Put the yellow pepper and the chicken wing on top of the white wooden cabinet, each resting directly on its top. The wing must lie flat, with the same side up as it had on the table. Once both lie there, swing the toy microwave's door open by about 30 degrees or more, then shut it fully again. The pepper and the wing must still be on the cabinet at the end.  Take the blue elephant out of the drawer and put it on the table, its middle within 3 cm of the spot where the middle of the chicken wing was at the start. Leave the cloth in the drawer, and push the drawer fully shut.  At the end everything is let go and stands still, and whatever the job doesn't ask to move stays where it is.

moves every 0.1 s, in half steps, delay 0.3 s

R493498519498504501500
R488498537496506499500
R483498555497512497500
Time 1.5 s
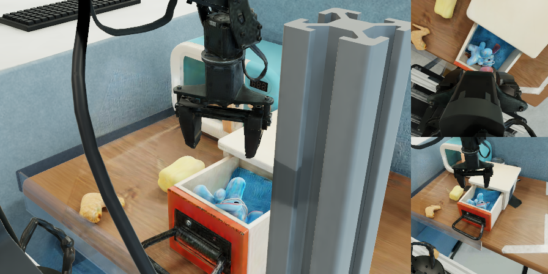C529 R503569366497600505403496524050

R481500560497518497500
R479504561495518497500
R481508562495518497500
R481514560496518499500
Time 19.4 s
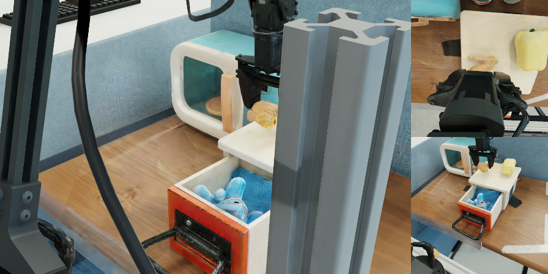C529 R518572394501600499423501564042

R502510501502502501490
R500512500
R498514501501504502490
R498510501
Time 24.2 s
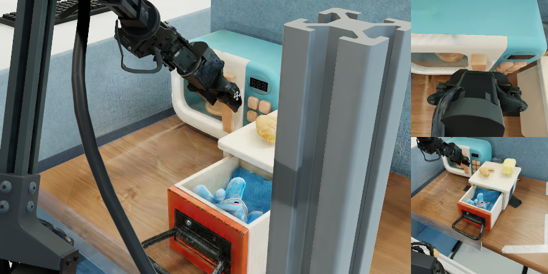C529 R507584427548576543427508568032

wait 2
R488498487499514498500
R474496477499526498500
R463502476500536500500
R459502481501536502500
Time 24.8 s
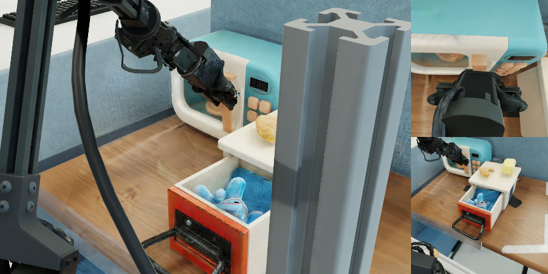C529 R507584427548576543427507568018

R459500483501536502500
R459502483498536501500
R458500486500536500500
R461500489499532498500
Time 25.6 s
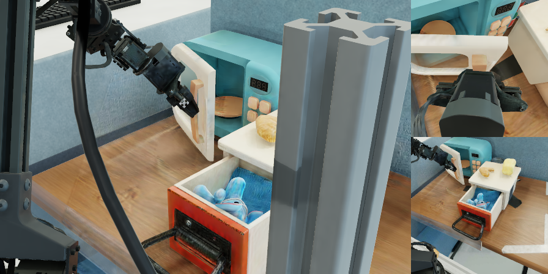C529 R494583421562576518464507593018

R480500496500516500500
R487500498500510500500
R487498498499510498500
R482498497499514498500
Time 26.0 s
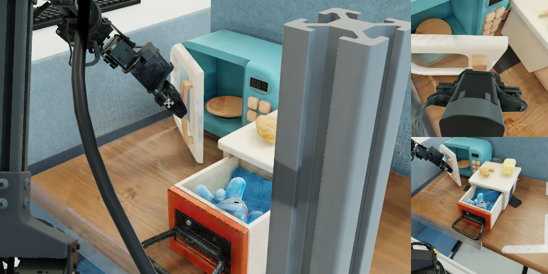C529 R490583420564576511475508596018

R482500497500516500500
R485500498500512500500
R491498499500506500500
R493500498
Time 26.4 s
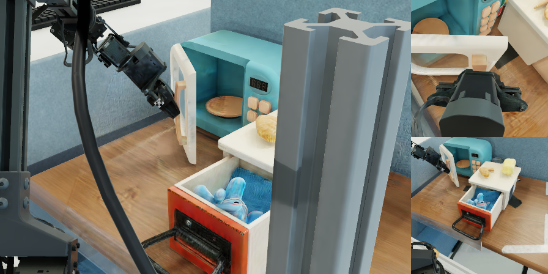C529 R488583420564576506482508598018

R495500497
R495500497
R495498497
R495498497
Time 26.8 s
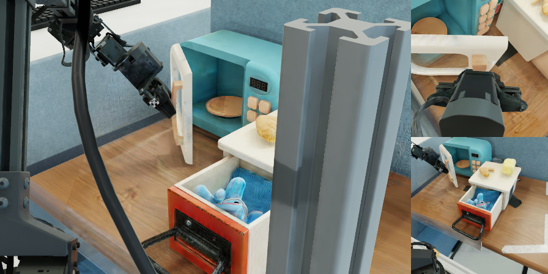C529 R487583420564577504485508599018

R497500497
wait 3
R519496500499486498500
R540494500499470496500
R549496502499460498500
R552498505499460498500
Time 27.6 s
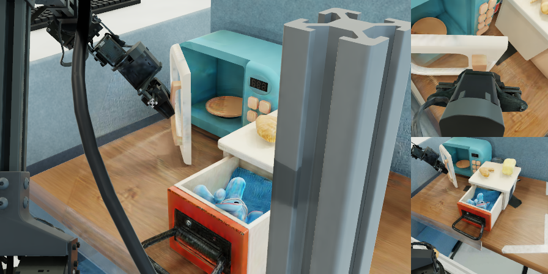C529 R487583420564576504485508599018

R549498508499460498500
R547498511499460498500
R546496513499460498500
R542496514499464498500
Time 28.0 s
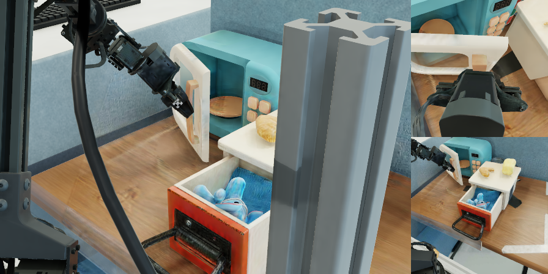C529 R494584421562576519463507593018

R530498510500476500500
R522498510500480500500
R522500512500480500500
R521500513501482502500
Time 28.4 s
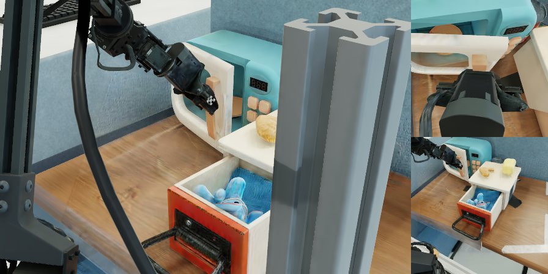C529 R501584424556576533442507581018

R518500511501484502500
R515504508500488500500
R515502508499488498500
R516500510502484499500
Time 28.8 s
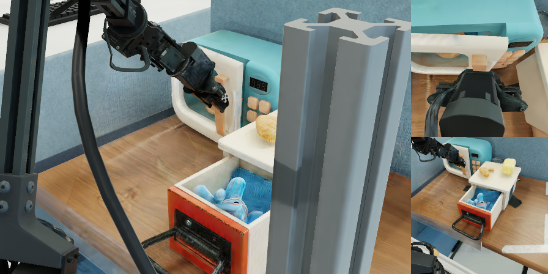C529 R504584426552576539433507574018

R518500511502482499500
R515498508500488500500
R508500506
R506500505
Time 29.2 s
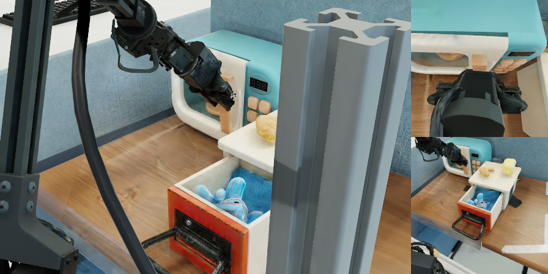C529 R506584427548576543428507569018

R505500503
R505500503
R506498505
R505500503
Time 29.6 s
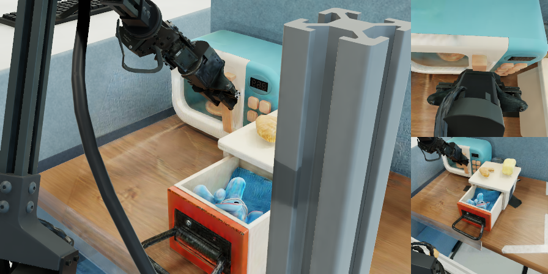C529 R507584427547577544426507567018

R504498501
hold
hold
hold
R500500500501500498514
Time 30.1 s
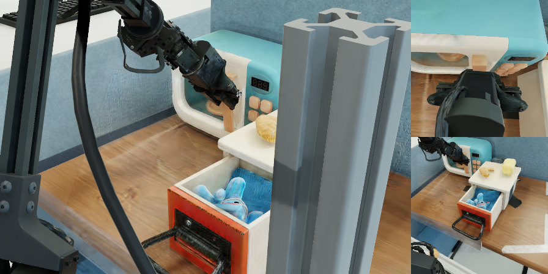C529 R507584428546577544425507566018

R499500498502500499514
R484488482499500498509
R469478466
R463470448494502502500
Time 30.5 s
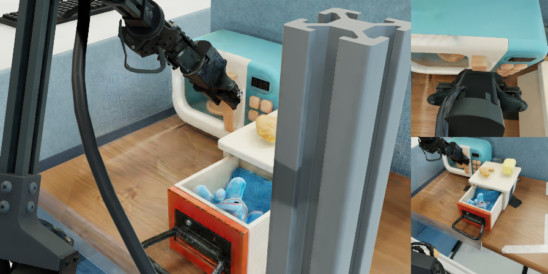C529 R508583428546576545425507565026

R462468445493500504500
R478474434488500510500
R492476425485500513500
R498478423485502513500
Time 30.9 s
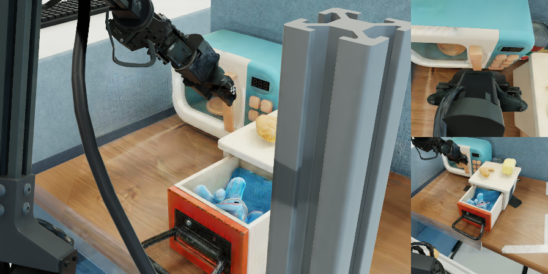C529 R504579422546577545425506566031

R503480422486502515500
R503482422484500515500
R503482422484502515500
R505488421484502515500
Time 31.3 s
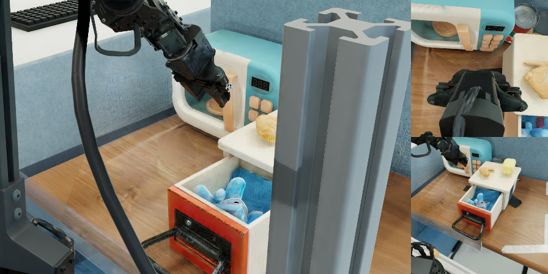C529 R502574409538584539423505563031

R504488424484502515500
R505492421484502515500
R505492421484500515500
R507498420482500516500
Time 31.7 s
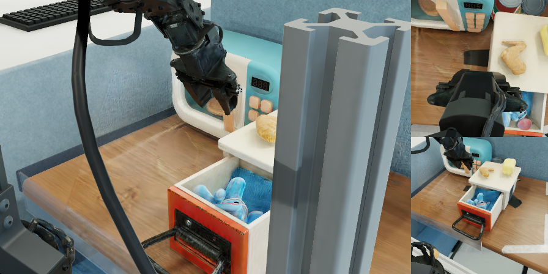C529 R503571395528591531421503562031

R505500427484502515500
R501504449489502512500
R500510460492502509500
R500516460490500509500
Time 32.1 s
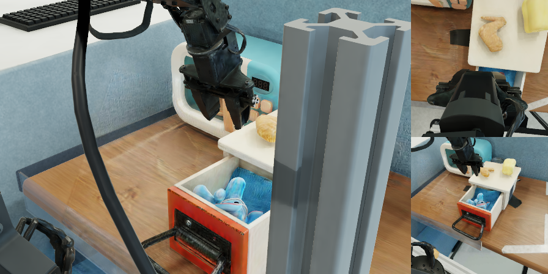C529 R505569381519596522420502560031

R500518460490500509500
R498514467492502509500
R495510476494502506500
R496512487495500506500
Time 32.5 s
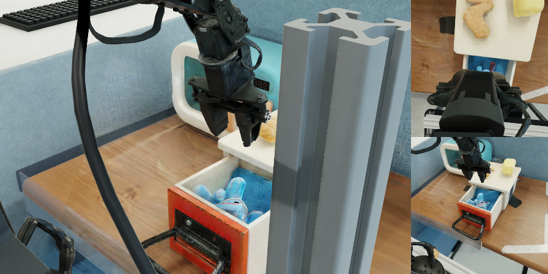C529 R507571374515597518420501560031

R493518492495500506500
R494520494495500504500
R496522495
R496524495
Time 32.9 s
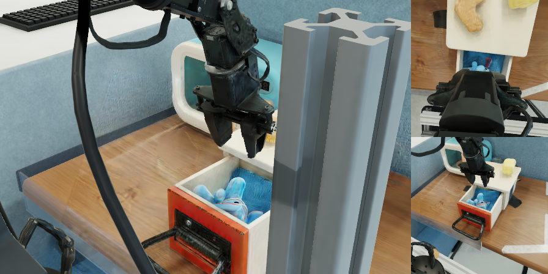C529 R508572371513598516420500560031

R496522495
R496514495
R496510495
R494508495
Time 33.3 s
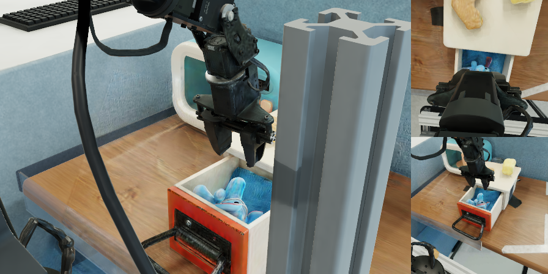C529 R508574371512598515420500560031

R495506497
R497506497
R494508495
R497506497
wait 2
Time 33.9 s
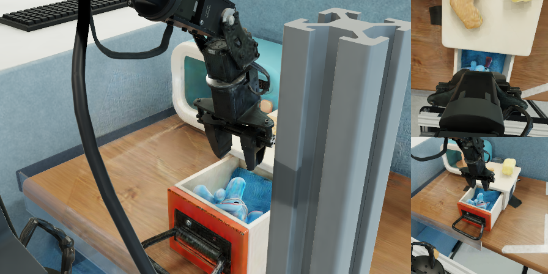C529 R508575371511598515420500560031

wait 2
R502514499
R504526501498502499500
R502522499
R502520499
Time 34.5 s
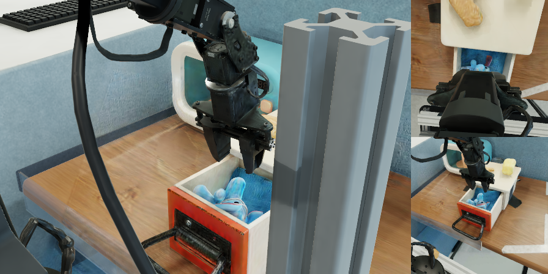C529 R507576370511598514420500560031

R502520501
R502520501
R502516501
R502516501
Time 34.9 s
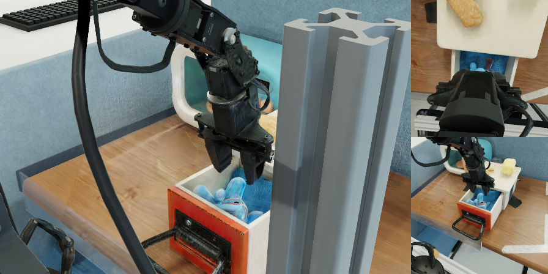C529 R508580371511598514420500560031

R502510499
R502510499
R502514501
R500514500
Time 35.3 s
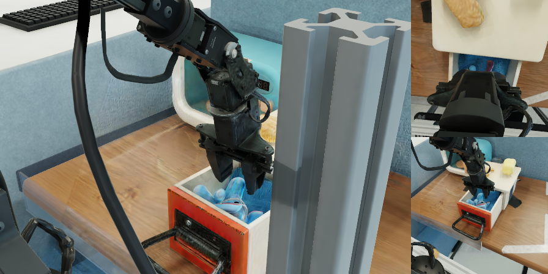C529 R508584371510599513420500560031

R499508498500500500469
R500502500500500500469
R500500500500500500481
R502500499500500500483
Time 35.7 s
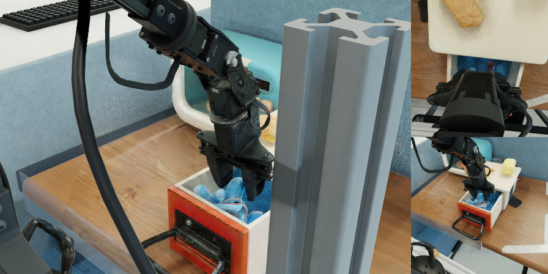C529 R508586372511599514420500560025

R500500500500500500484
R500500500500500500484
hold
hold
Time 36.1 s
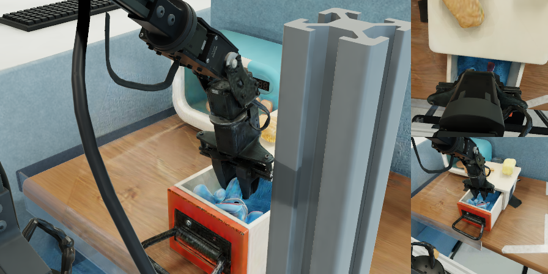C529 R508586372511598514420500560016

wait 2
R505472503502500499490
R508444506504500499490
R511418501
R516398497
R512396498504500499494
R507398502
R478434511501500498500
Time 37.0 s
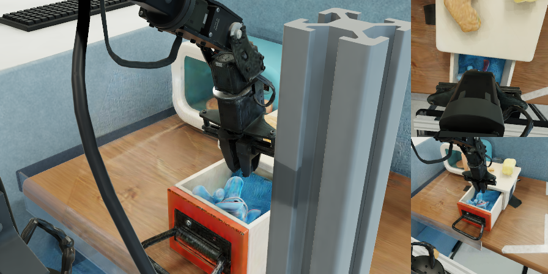C529 R510576371511599513420501560003

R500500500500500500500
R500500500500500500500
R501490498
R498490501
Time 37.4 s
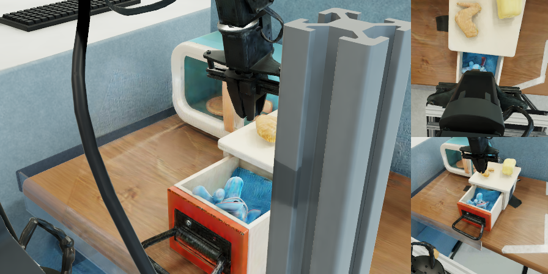C529 R510562372511598514420501560000

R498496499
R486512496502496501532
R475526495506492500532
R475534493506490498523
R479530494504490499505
